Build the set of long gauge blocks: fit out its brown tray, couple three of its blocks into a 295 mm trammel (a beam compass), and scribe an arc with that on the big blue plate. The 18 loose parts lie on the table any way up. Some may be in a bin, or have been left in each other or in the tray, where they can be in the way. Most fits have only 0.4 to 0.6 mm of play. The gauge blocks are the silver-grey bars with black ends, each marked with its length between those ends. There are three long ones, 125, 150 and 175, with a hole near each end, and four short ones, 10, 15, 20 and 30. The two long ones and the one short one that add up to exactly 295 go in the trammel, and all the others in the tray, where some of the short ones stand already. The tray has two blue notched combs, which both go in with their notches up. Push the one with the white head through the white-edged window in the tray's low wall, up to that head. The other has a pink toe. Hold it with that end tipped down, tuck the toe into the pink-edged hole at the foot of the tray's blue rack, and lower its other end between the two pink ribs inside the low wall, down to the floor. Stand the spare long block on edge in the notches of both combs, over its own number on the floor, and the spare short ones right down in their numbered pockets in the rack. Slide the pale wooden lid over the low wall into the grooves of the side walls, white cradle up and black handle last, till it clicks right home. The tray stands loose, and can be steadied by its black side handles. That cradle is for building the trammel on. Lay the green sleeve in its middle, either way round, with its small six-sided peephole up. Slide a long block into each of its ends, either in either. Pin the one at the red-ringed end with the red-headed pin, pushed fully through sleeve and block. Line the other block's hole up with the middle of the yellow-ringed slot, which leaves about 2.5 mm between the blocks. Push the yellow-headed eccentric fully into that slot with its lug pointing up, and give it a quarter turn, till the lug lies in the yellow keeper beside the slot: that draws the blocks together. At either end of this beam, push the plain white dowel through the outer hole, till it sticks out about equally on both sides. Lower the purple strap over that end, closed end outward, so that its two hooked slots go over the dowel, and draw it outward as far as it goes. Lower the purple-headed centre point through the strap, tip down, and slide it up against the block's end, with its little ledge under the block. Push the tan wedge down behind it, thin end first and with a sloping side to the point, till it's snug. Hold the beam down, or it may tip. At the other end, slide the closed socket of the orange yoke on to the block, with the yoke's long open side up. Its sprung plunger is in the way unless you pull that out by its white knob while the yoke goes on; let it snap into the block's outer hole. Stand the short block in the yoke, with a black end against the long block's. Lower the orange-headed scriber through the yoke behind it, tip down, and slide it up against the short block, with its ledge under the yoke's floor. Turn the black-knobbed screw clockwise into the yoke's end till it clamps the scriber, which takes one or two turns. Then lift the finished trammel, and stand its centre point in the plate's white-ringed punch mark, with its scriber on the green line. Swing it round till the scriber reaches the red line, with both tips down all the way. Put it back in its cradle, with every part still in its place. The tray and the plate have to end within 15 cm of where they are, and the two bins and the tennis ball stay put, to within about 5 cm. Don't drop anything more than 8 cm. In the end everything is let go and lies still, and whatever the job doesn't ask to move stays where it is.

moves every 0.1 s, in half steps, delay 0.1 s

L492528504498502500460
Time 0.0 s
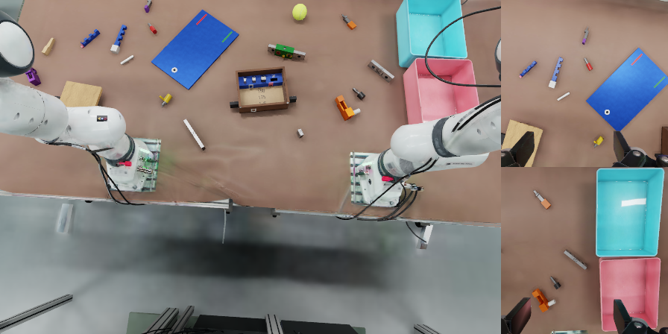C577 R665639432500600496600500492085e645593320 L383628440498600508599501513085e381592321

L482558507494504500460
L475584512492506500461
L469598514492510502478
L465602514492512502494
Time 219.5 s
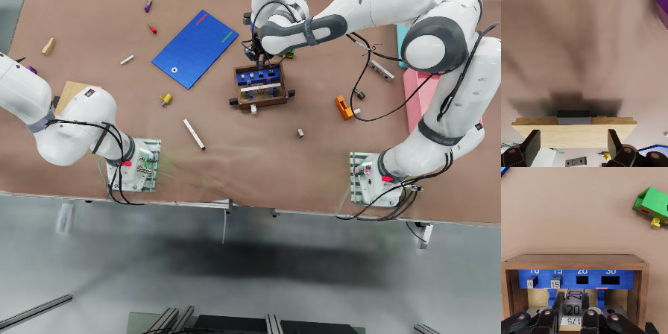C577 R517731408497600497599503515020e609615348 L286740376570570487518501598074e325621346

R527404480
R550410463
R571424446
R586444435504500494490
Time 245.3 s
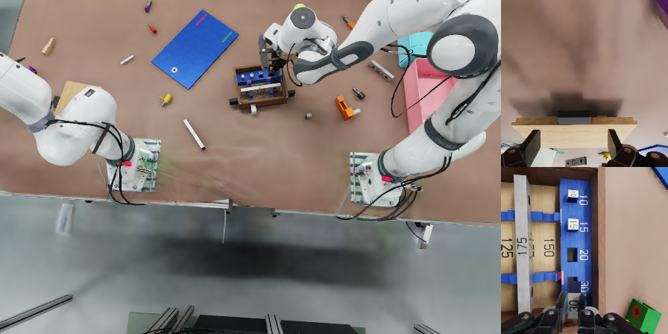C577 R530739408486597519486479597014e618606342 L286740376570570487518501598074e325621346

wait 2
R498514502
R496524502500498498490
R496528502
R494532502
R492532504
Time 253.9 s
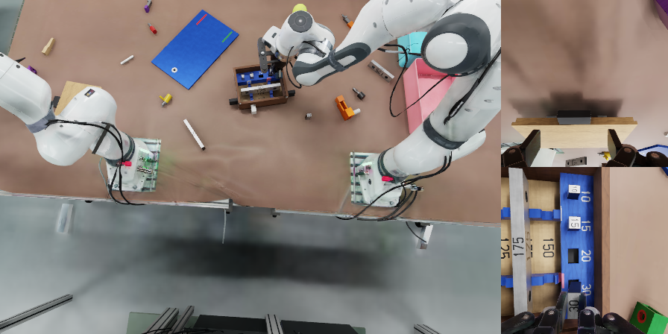C577 R530743409487597518486480597014e616608344 L286740376570570486518501598074e325621346

R502508496
R502504496
R506502494
R504504496496498498490
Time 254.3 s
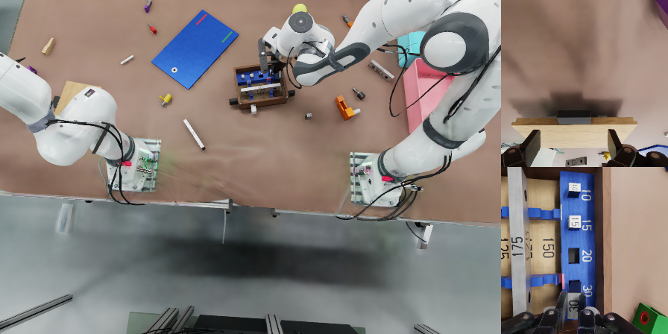C577 R530744409486597518486480597014e616609345 L286740376570570486518501598074e325621346

R504504498490498495490
R502506500483498489490
R500508502479498487490
R498510502477498487490
R494512502477498489490
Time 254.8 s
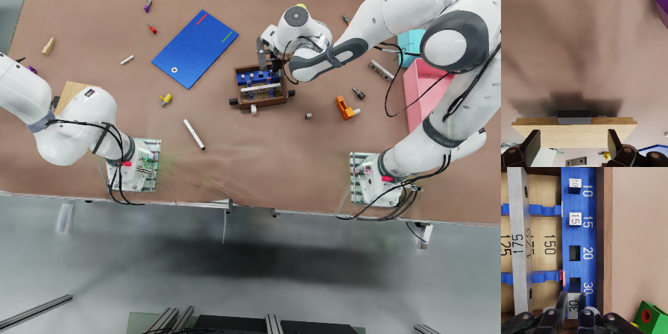C577 R531744409492599513485486598014e616610346 L286740376570570486518501598074e325621346

R490512501477498491490
R488512499475498491490
R488512497482498495490
R490510495486498499490
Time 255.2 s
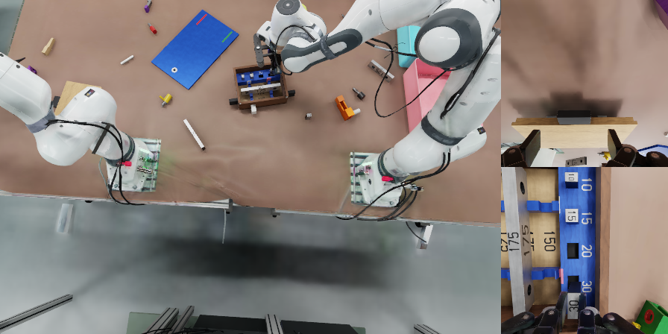C577 R531744410498600505485495599014e615612350 L286740376570570486518501598074e325621346

R492510492490498503490
R493510488490498503490
R493510488492498502490
R493510488492498502490
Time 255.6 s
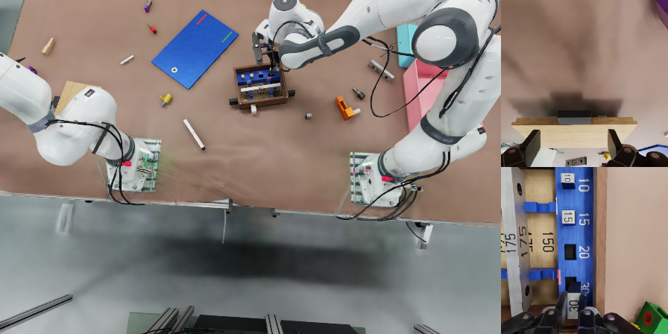C577 R530744411499600503485497599014e615614351 L286740376570570486518501598074e325621346

R493510488492498502490
R495510488494498502490
R495510488
R497510490
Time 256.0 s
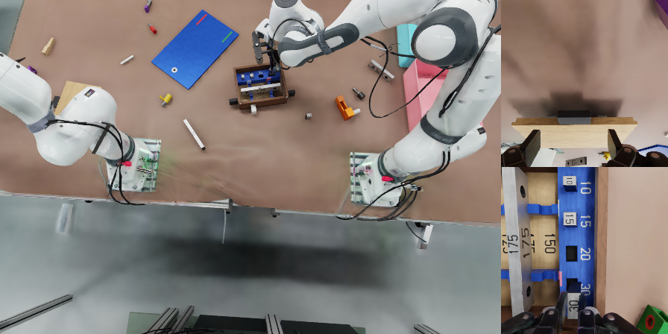C577 R530744411498600501484499599014e615614351 L286740376570570486518501598074e325621346

R497510490
R497510490
R497510490
R497506490504500502490
R495500488508500506490
R495496488517500511490
R497490488523500515490
R505486486531500518490
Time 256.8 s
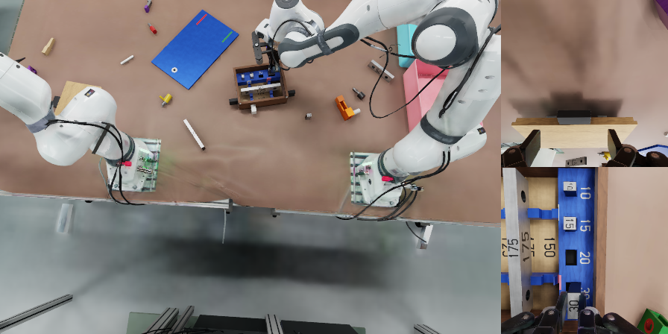C577 R529744411495600502483497599014e615613351 L286740376570570486518501598074e325621346

R507484484537500520490
R507484486531500516490
R505484488521500511490
R505484490512502505490
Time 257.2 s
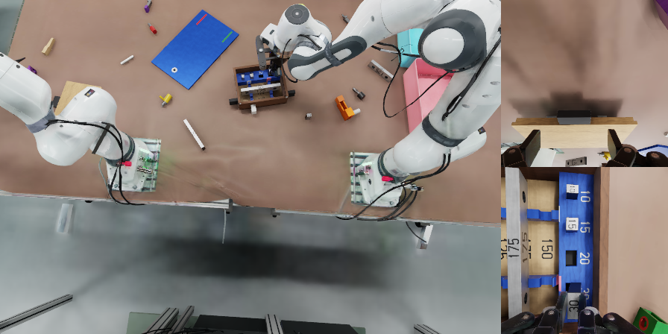C577 R529744410487598513484485597014e616610347 L286740376570570486518501598074e325621346

R508484494510502501490
R510484495510502501490
R510484495510502501490
R512484495508502500490
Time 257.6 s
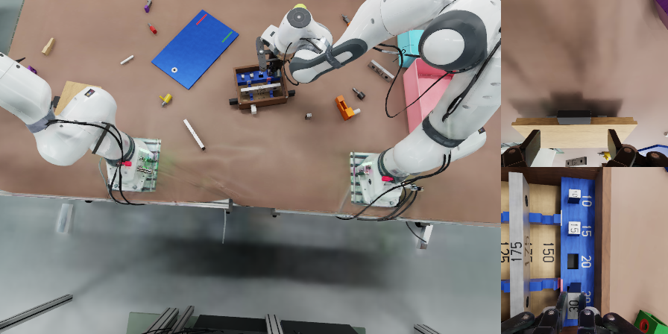C577 R528744409485598515484483597014e616610346 L286740376570570486518501598074e325621346

R512484497506502500490
R510484501
R506486506
R504492506
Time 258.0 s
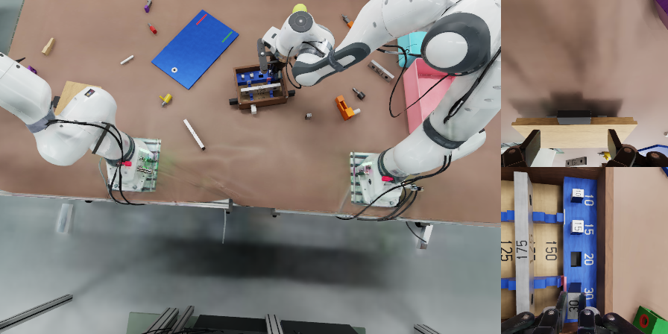C577 R529742408485597518485480597014e616608344 L286740376570570486518501598074e325621346

R500498504
R498504502
R498506502
R498506502
R498506502
R496506502
R496506500
R496504500
R496504500
R496504502
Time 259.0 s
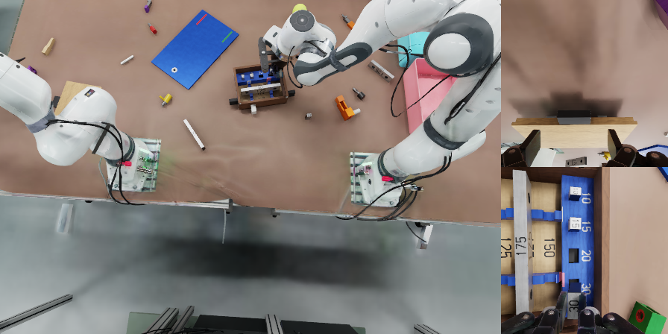C577 R530741408486597519485479597014e617607343 L286740376570570486518501598074e325621346

R496502502
R496500502
R496500504
R496498504
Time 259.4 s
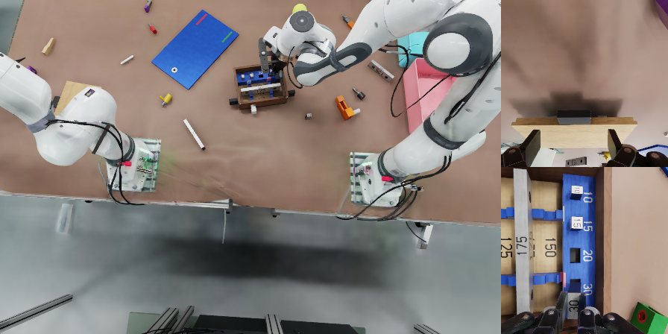C577 R530742408486597518485480597014e617607344 L286740376570570486518501598074e325621346

R496498504
R496498504
R496500502
hold
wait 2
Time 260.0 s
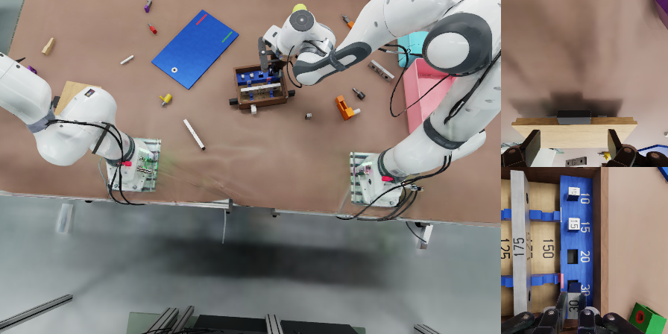C577 R530742409486597518485479597014e617608344 L286740376570570486518501598074e325621346

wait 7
R504504500
R504510498
R504512498
R504514498
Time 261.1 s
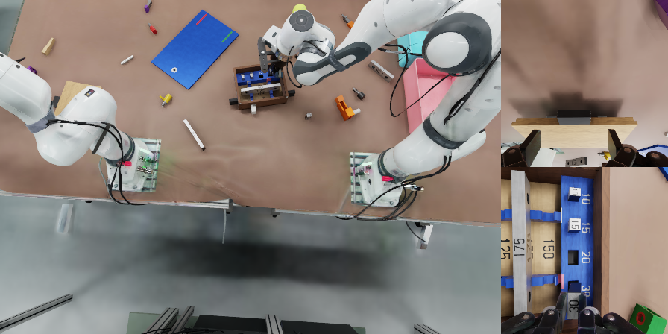C577 R530742409486597518484479597014e617608344 L286740376570570486518501598074e325621346

R506512498
R508508498
R508506498500502498490
R510504497
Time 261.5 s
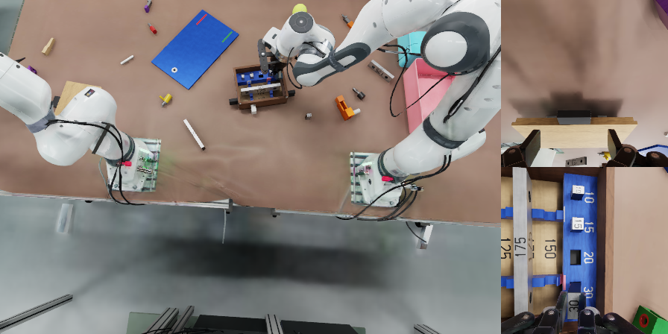C577 R530744408486597518484480597014e617608345 L286740376570570486518501598074e325621346

R508506500494502492490
R506506502487502489490
R504506502481502487490
R502508504477502485490
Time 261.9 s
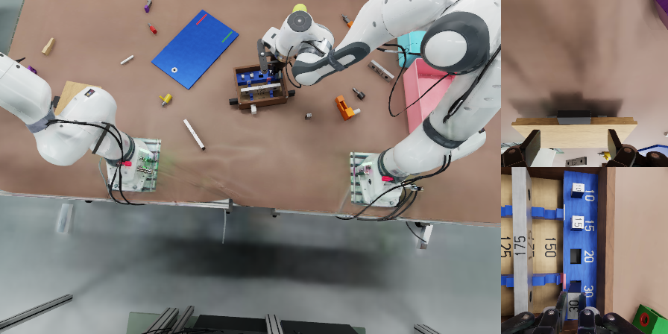C577 R530744408488598516483482597014e616609345 L286740376570570486518501598074e325621346

R498510502477502487490
R492510500477502489490
R490510495477500489490
R490512493477500489490
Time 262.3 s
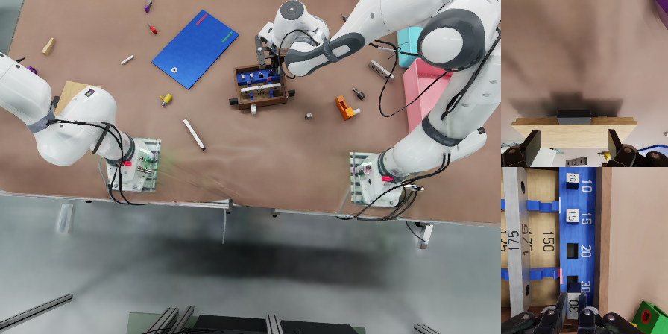C577 R531744410496599509483490598014e616611348 L286740376570570486518501598074e325621346

R490510493482500493490
R491512490484500497490
R491512488488500501490
R493512486490500501490
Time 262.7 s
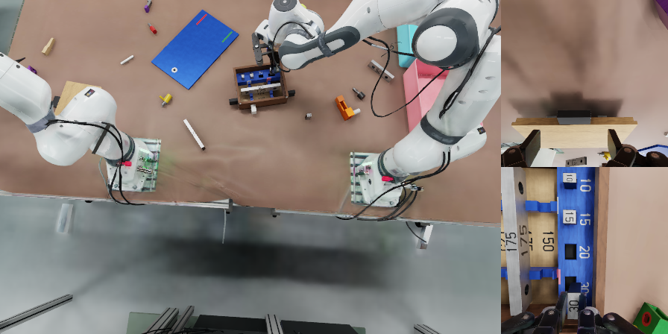C577 R530744411500600504483496598014e615614351 L286740376570570486518501598074e325621346

R495512484490500501490
R495512484490500501490
R495512484492500500490
R497512486494500500490
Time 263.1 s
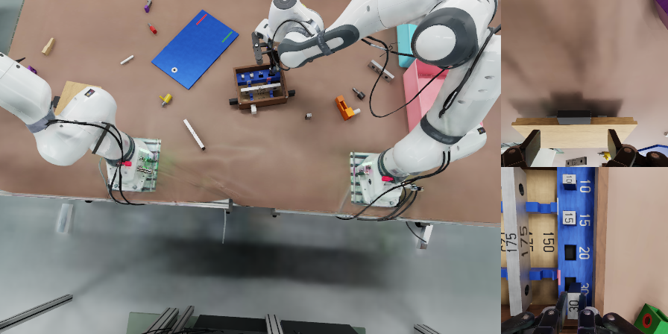C577 R530744411499600502483498599014e615614351 L286740376570570486518501598074e325621346

R497512486
R497512486
R497512486
R497512486
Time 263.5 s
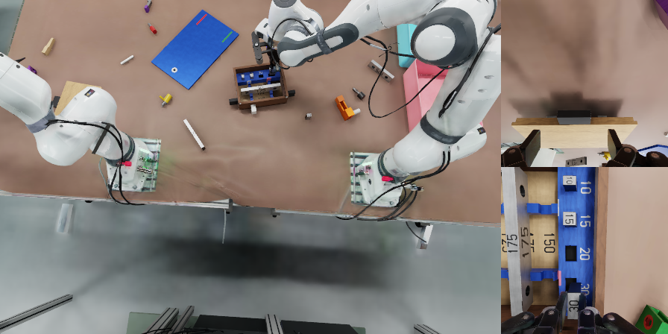C577 R530744411499600501483499599014e615614351 L286740376570570486518501598074e325621346

R497512486
R497506486502500504490
R497502484507500510490
R497496484513500515490
R499492482519500521490
R509488479527500522490
R511484477533500524490
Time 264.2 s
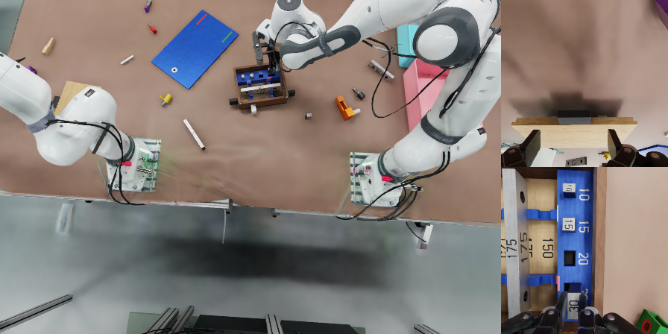C577 R529744411493600504483494598014e616613350 L286740376570570486518501598074e325621346

R509484479529500518490
R509484481521500511490
R509484485512500505490
R511484489510502501490
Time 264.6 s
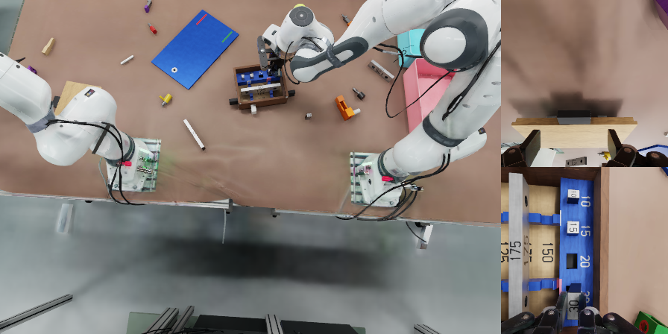C577 R528744409483598514484484597014e617610347 L286740376570570486518501598074e325621346

R513484491510502499490
R513484491510502499490
R514484493508502500490
R514484495
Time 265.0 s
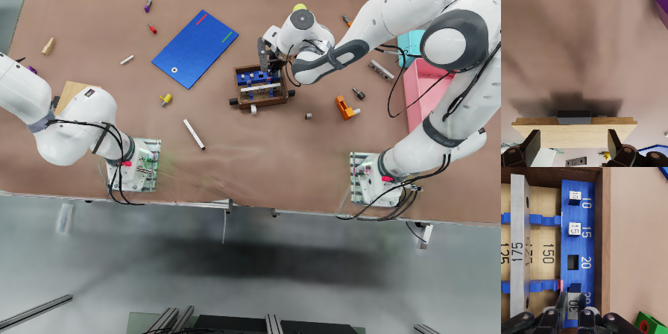C577 R528744409483597516484481597014e617609346 L286740376570570486518501598074e325621346

R512484501
R508488506
R502492506
R498498506
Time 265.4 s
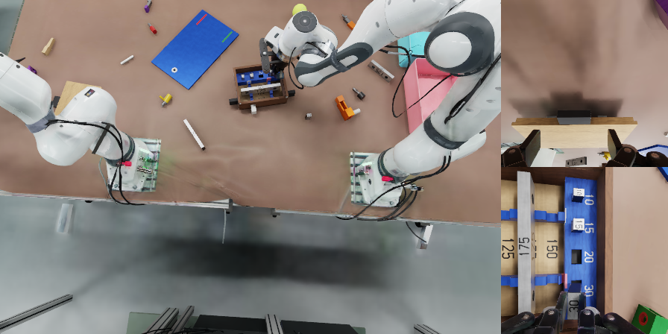C577 R530742408483597518484479597014e618607344 L286740376570570486518501598074e325621346

R496504504
R496506502
R496506502
R496506502
R496506502
R496506502
R496506502
R496504502
R496504502
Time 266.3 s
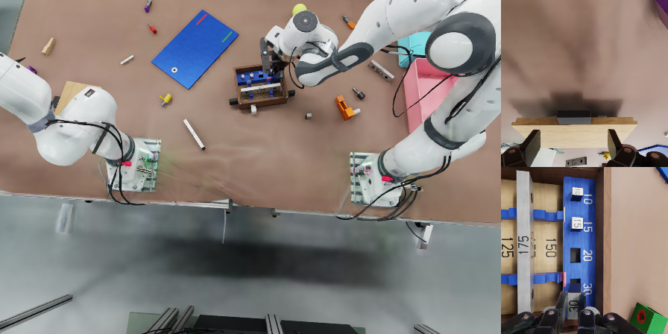C577 R530741408484597518484479597014e618607343 L286740376570570486518501598074e325621346

R494502504
R494500504
R494498504
R496498504
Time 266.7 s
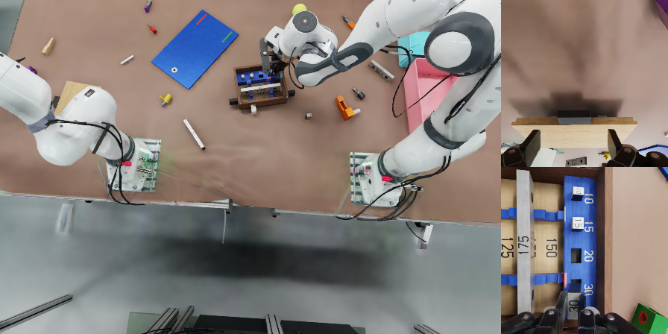C577 R530742408483597518484479597014e618607344 L286740376570570486518501598074e325621346

hold
hold
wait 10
R498504500498498504490
R496508500498498508490
